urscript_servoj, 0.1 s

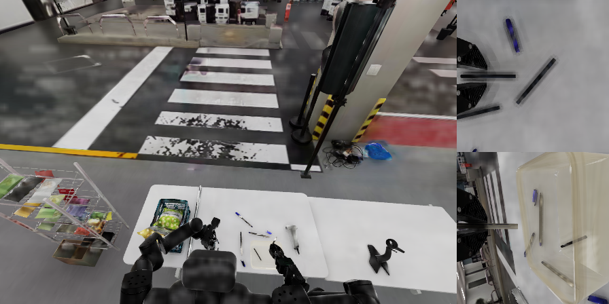R joints -73 -82 146 -114 108 46 20, 344 -310 175, 83 29 -48, -21 95 22, 8. L joints -46 21 -67 -71 109 61 61, 364 75 24, 0 0 -100, -33 -94 0, 18. Camera -56 -59 1377, 70 3 -72, 5 -100 1
servoj([-1.2798, -1.4386, 2.5501, -1.9980, 1.8930, 0.8087, 0.3545]) # right
rq_move(235) # right
servoj([-0.8074, 0.3652, -1.1621, -1.2357, 1.9103, 1.0587, 1.0685]) # left
rq_move(208) # left

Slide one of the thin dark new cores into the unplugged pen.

rq_move(255) # right
servoj([-0.8062, 0.3565, -1.1716, -1.2157, 1.8850, 1.0536, 1.0402]) # left
rq_move(212) # left
